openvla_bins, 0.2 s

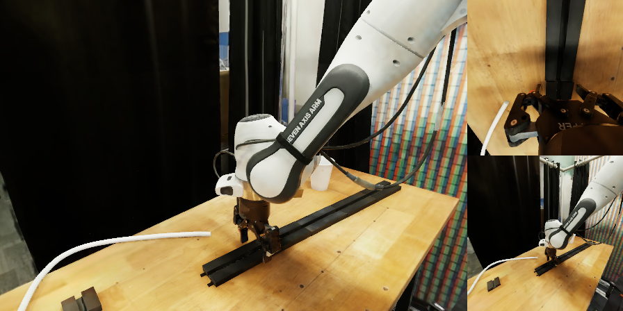R 55 241 698, 4 94 35, 56 27 -78, 84. Camera 482, -4 -94 -35

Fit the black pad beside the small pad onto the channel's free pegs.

134 128 131 128 128 128 254
